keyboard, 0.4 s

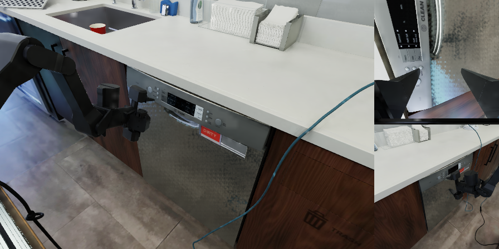R -130 476 662, 59 35 73, -23 94 -27, 86. Camera 332, 1 63 78, 100 -1 0

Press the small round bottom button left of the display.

> d3 f3 w8 i1 l1
